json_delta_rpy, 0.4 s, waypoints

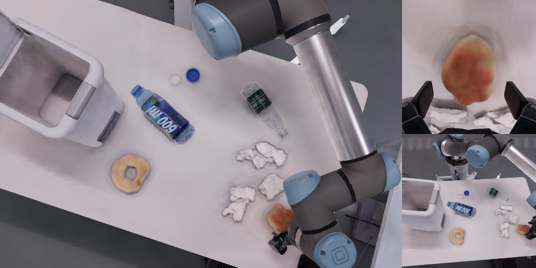R 421 717 45, 0 -14 -99, 100 -8 1, 87. Camera 534 506 1116, -10 -11 -99, -73 68 0

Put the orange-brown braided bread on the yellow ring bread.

{"arm": {"position": {"x": 0.0, "y": -0.7, "z": -19.3}, "rotation": {"roll": -0.1, "pitch": 0.1, "yaw": -0.2}}}
